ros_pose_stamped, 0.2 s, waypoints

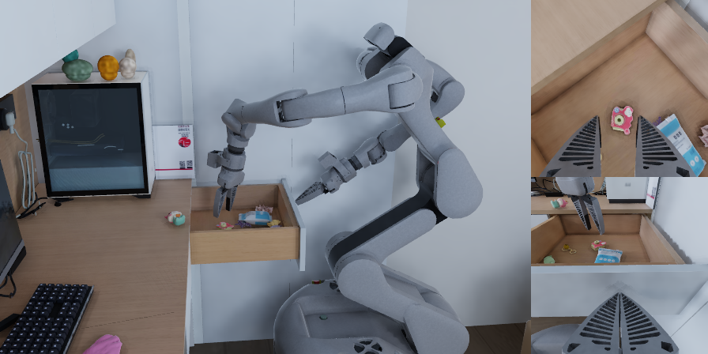R 221 -243 -54, 82 0 -57, -1 -100 -1, 0. L 510 -154 -39, 19 -15 -97, -62 -79 -1, 62. Camera 561 1720 768, -10 -93 -34, -99 11 0
right_pose: {position: {x: 0.2210, y: -0.2427, z: -0.0540}, orientation: {x: -0.887, y: 0.006, z: -0.461, w: 0.001}}
right_gripper: {position: 0.0000}
left_pose: {position: {x: 0.5102, y: -0.1540, z: -0.0392}, orientation: {x: 0.938, y: -0.325, z: 0.117, w: 0.037}}
left_gripper: {position: 0.0620}

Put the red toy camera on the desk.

right_pose: {position: {x: 0.2212, y: -0.2428, z: -0.0538}, orientation: {x: -0.887, y: 0.006, z: -0.461, w: 0.001}}
left_pose: {position: {x: 0.5043, y: -0.1587, z: -0.0446}, orientation: {x: 0.937, y: -0.326, z: 0.115, w: 0.039}}
left_gripper: {position: 0.0635}
